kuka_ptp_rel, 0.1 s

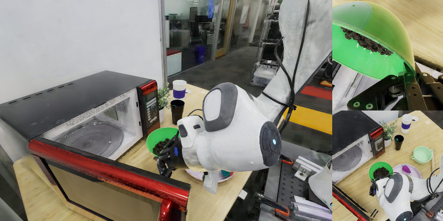R joints 11 13 27 -135 -105 143 105, 504 304 148, 75 -7 -66, -22 91 -34, 6. Camera 273 581 554, 50 -69 -53, -81 -58 0

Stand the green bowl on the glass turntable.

PTP_REL {A1 -0.17, A2 0.87, A3 -0.15, A4 1.36, A5 -0.80, A6 0.94, A7 -0.90}
GRIP(0.0)
